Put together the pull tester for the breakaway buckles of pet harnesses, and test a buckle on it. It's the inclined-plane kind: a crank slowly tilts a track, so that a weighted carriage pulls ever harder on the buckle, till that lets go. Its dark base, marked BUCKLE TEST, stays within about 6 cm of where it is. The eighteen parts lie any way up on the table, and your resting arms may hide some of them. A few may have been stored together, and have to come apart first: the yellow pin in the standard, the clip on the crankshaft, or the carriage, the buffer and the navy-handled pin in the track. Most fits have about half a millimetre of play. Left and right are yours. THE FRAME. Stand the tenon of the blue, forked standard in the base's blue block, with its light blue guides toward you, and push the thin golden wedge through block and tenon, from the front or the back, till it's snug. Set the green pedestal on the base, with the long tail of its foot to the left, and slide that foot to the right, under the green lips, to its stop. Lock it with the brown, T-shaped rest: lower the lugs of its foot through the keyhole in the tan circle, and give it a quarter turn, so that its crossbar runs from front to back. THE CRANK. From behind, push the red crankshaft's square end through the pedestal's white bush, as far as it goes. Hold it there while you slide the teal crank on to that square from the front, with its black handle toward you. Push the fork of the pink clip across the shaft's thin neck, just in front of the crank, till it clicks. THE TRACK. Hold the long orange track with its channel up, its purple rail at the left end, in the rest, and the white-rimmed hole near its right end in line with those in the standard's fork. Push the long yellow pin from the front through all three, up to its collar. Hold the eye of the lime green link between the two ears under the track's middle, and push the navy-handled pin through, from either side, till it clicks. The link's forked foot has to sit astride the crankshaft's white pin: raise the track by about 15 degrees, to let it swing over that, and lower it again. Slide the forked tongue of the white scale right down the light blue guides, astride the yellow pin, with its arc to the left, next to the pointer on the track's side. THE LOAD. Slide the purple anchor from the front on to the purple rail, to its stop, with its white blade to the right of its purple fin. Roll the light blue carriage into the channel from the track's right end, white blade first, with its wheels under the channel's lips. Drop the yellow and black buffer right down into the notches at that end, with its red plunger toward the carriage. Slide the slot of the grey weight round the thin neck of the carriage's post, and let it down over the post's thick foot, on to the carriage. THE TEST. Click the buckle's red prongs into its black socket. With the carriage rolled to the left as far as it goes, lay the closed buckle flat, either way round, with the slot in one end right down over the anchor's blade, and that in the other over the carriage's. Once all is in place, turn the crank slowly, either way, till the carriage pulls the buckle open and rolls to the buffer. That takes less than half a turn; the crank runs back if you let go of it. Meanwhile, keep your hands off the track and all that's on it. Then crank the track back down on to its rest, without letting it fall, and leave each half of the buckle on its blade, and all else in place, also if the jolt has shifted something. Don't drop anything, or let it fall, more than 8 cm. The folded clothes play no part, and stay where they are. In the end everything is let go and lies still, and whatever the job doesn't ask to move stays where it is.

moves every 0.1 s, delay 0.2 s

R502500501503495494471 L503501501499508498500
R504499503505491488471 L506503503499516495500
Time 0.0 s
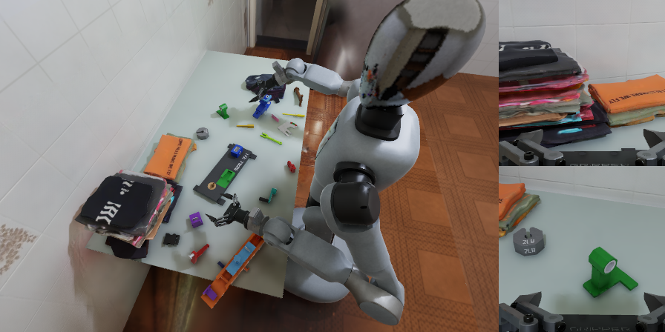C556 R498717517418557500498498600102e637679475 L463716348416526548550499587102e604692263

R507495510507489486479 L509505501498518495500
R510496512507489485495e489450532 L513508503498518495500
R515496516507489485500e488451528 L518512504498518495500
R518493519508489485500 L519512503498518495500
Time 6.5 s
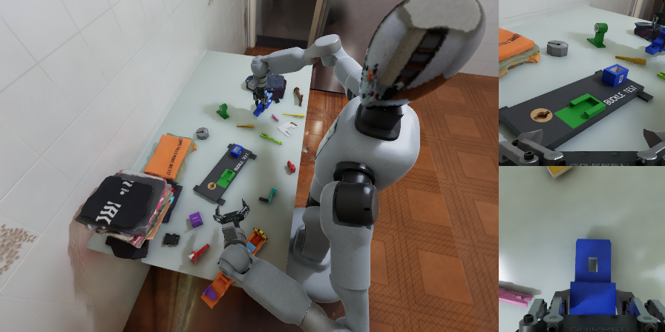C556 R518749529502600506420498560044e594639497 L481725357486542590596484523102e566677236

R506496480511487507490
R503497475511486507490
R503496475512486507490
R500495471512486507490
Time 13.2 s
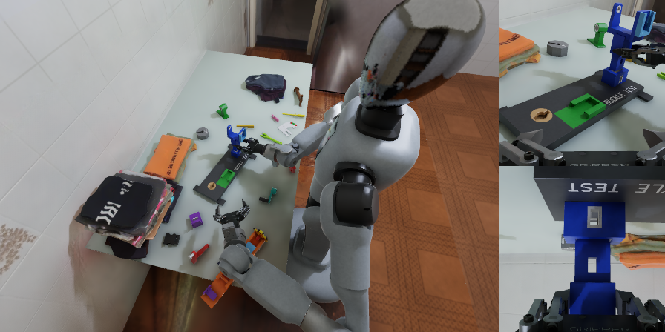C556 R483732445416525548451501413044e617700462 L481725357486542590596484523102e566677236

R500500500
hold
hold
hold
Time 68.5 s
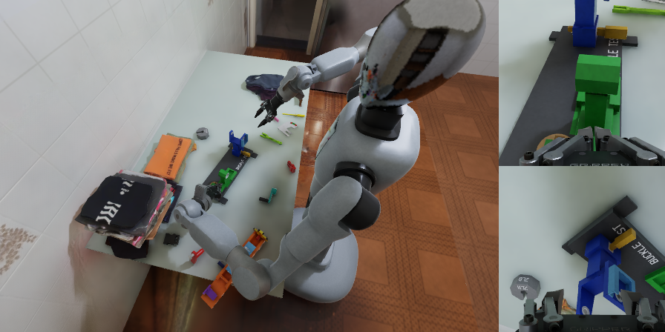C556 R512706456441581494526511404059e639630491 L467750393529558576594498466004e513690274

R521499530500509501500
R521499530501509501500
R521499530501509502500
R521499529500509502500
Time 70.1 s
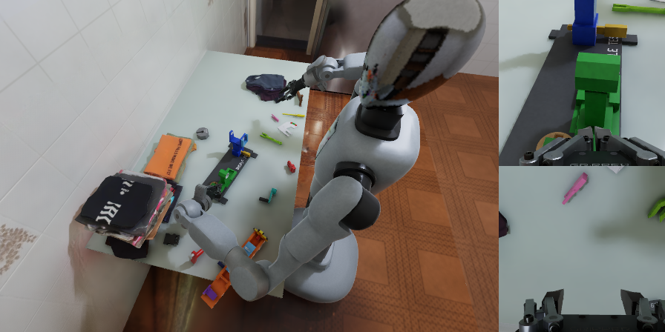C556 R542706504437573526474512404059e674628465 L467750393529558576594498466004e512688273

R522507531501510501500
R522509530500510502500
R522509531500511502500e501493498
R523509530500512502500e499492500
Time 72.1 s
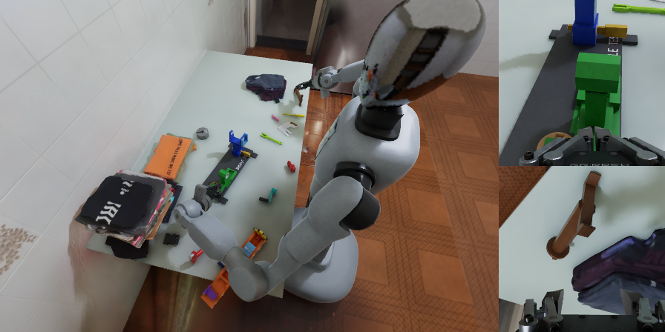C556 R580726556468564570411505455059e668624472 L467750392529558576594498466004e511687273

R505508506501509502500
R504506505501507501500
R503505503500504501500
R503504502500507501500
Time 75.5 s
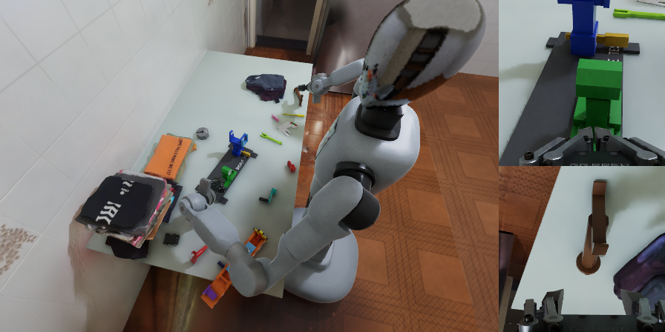C556 R585733560487562577401500484059e658627480 L471750400528558576594499466004e511689276

L504500506500501500500
L505500506
L503500504
L503500503
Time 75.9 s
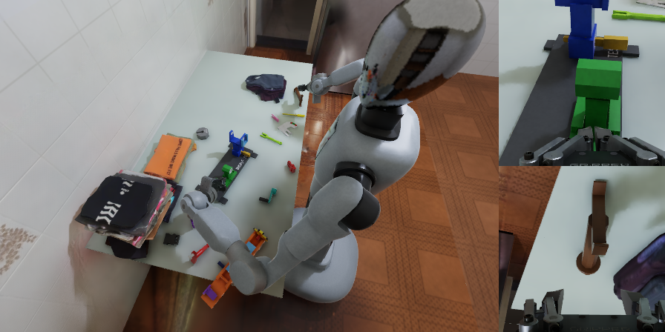C556 R585733560487562577401500484059e658627480 L472750402529558576594499465004e511689277

L503500504
L503500505
L504500505
L500500500
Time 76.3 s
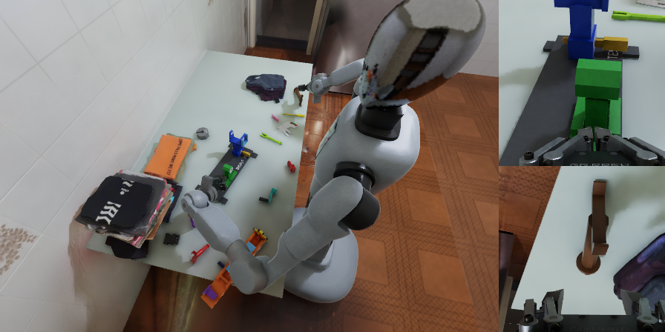C556 R585733560487562577401500484059e658627480 L472750403529559576594499465004e511689277

hold
hold
hold
hold
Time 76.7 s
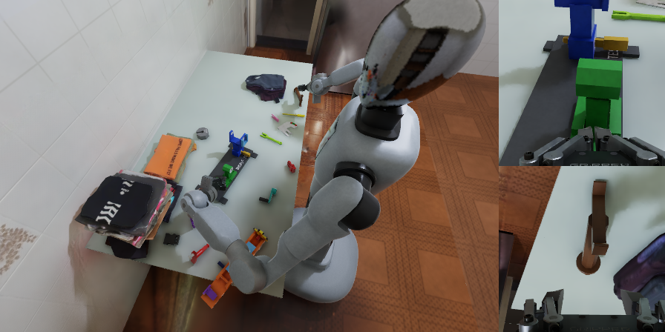C556 R585733560487562577401500484059e658627481 L472750403529558576594499465004e511689277

R500510492500502500487 L496492490
R499520483500503500487 L492484479
R498528477499503499490 L487479473500498502500
R498528478499503499500 L489479475501498503500
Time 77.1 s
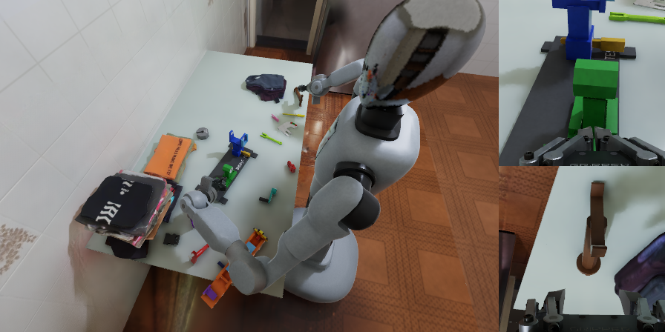C556 R585735559489562578401499486052e656628482 L472749400530558576594498465004e511688275

R498526497 L493485473504497507500
R500524515 L493489470506496511500
R502520526 L497493467505496510540
R501519526 L497491469505496509540
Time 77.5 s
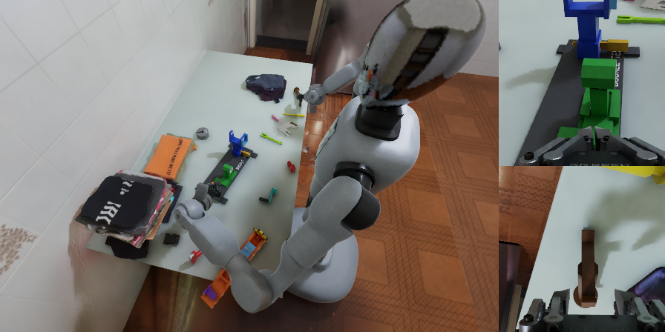C556 R584745554491563577401499490046e646629488 L467741389522557579595507469004e514684264

R501513519 L496493468505496509540
R502506511 L496495469505497508528
R502503503 L498497481502498504516
R502502500500501500460 L498497484502498504507
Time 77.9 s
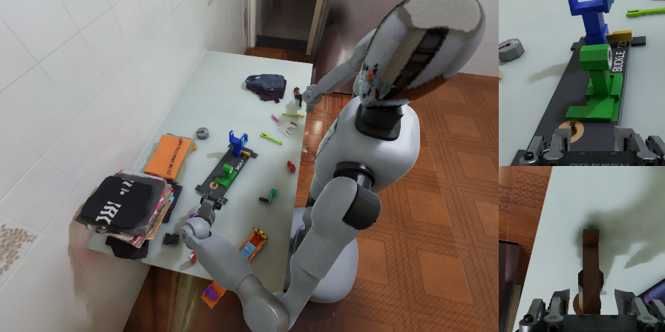C556 R583752563491562578401499490046e638630492 L464738375509553584595522476050e523678250

R501501500500500500460 L497495483503498505500
R501501500500500500465 L497499480502498505500
R502501500500500499479 L498497487502498504500e511495490
R502501499500500499479 L499498490502498504500e511496491
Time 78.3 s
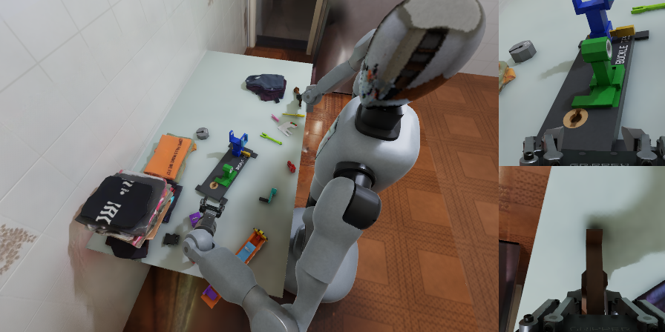C556 R583752563492562578400499490022e637630493 L463737368503551586593529480061e527673244

R502501499500500500478 L499498492503498505500
L500499491502498504500
L500499492502498504500
L499498493502498504500
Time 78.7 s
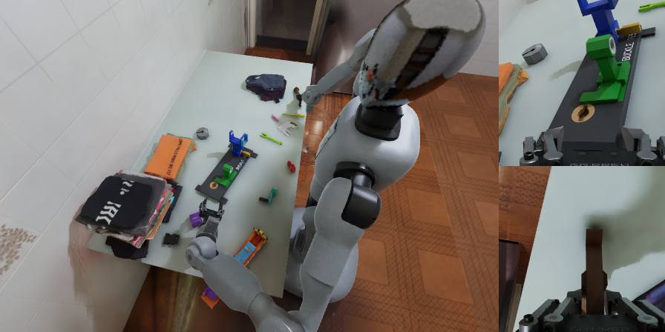C556 R583752563492562578401499490022e637630493 L462736363497548588592536484061e531671240

L500498493502499504500
L500498494501499503500
L500499496
L500500499
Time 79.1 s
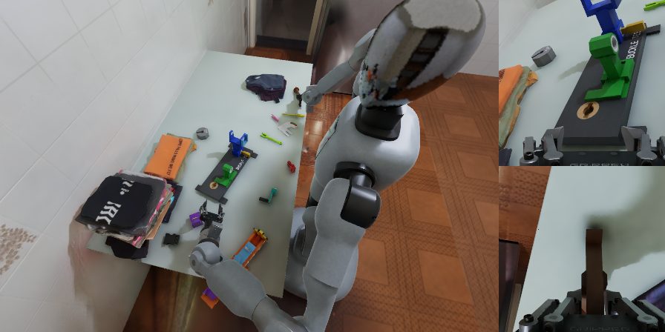C556 R583752563491562578401499490022e637630493 L462735360492545589590541487061e533668238

hold
hold
R501486500
R500471500
R492461499497501503490
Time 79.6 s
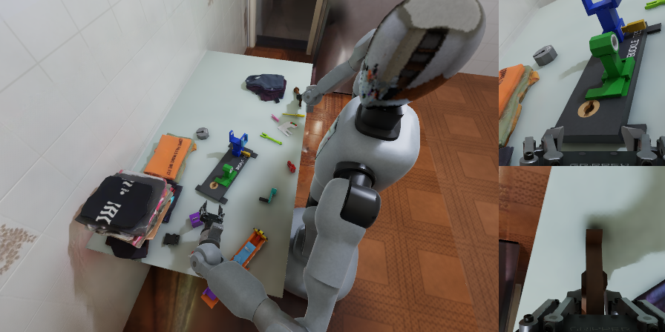C556 R584752563492562578401500490022e639630492 L462735360492545589590541487061e534668237

R485460495493501505490
R482460492492501505490
R480461489492501505490
R477463486492500506490
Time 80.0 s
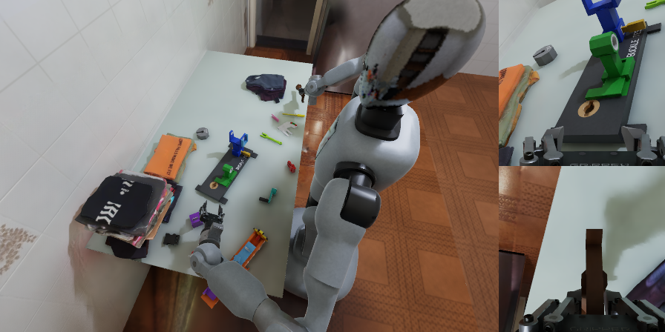C556 R585740560494569572400499492022e652629485 L462735360492545589590542487061e534668237

R477465485493501505490
R477467484494501504490e505498496
R474469483494500504490e502497498
R477472482494500503490
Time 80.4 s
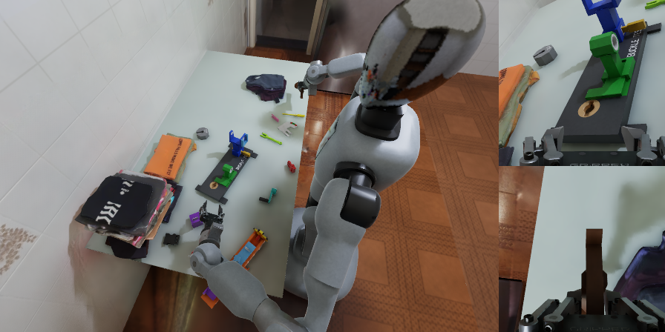C556 R579729552492578562400494495022e660630479 L462735360492545589590542487061e534668237

R477472481495500503490
R474472481495500504490
R474474480495500503490
R474474480496500503490
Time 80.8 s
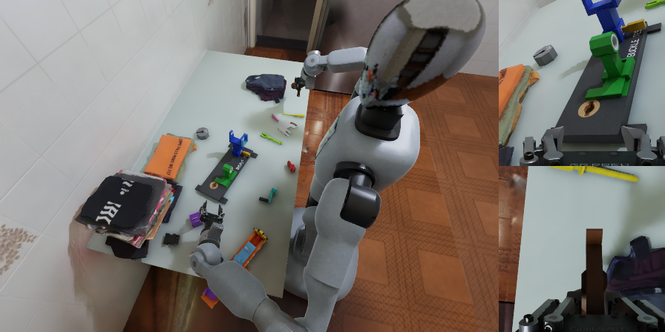C556 R572720543491584553400491497022e660630479 L462735360492545589590542487061e534668237

R472475479496500503490
R473477479496500503490
R472477479496500503490
R473478479496501503490e485495511
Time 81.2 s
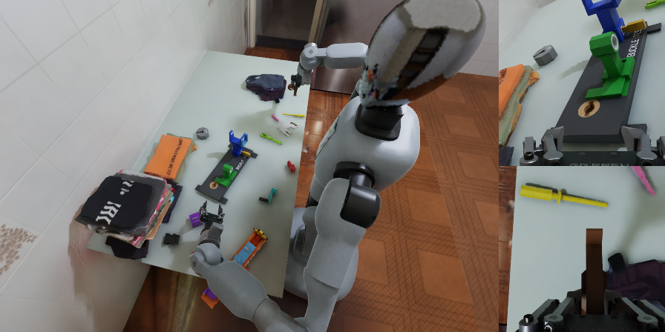C556 R565713532490589545401490499022e658631481 L462735360492545589590542487061e534668237

R472478479496501503490e484494511
R474481477496500502490
R473481477496500502490
R472481477496500502490
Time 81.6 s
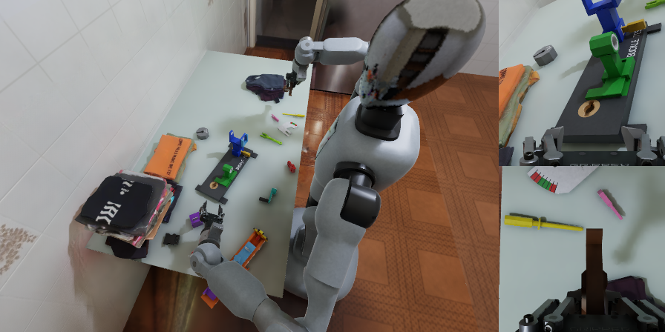C556 R556707522490592537401488502022e652630485 L462735360492545589590542487061e534668237

R471481478497500503490
R472483477497500503490
R473483476496501503490
R472484476496501503490
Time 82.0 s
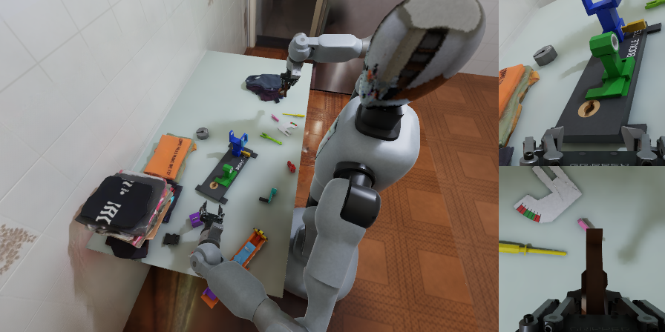C556 R548702511489595531401487504022e644630489 L462735360492545589590542487061e534668237

R472484477497500502490
R473485477497501502490
R474485476497501501490
R472483476497502501490e470476509
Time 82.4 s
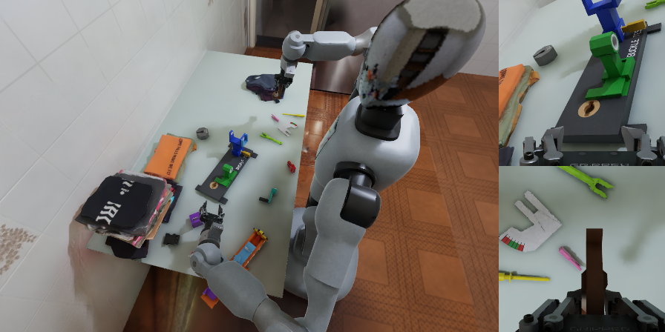C556 R539698500487596523401486506022e636629493 L462735360492545589590542487061e534668237

R471484478497501502490
R472487478497501502490
R473488477497501502490
R472489476497501502490
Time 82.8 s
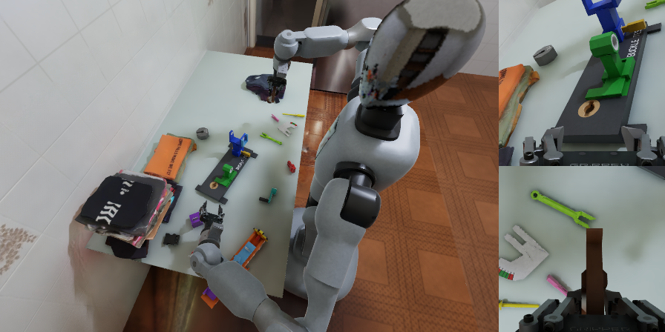C556 R530695488488598517401486509022e625622496 L462735360492545589590542487061e534668237

R473491476497501502490
R473491476497501502490
R472491476497501502490e472478499
R472492476497502502490e471476497
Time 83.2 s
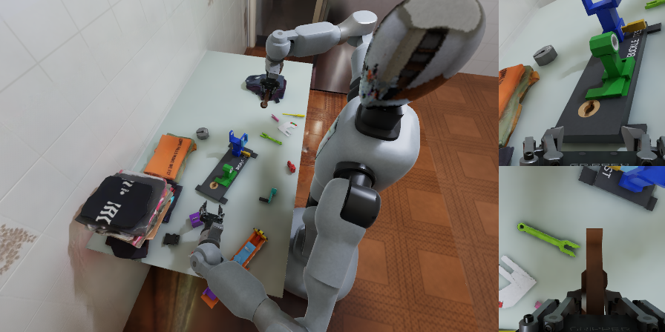C556 R521692477488599511402486512022e614616497 L462735360492545589590542487061e534668237

R473492478497502501490
R473493477497501502490
R472494476497501502490
R473495474496501502490e471482493
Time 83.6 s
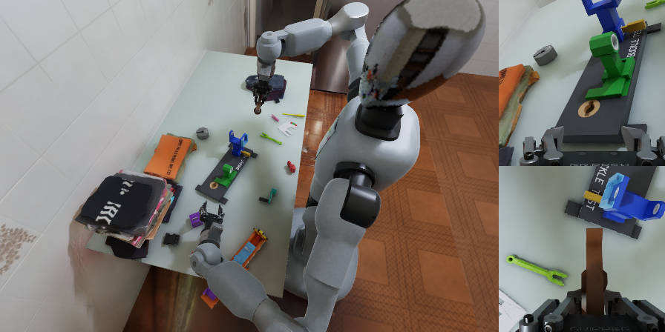C556 R512691466487599504402487515022e603609496 L462735360492545589590542487061e534668237

R471495474496502502490e471481491
R473495478498502501490
R472496476497502502490
R473498474497502502490
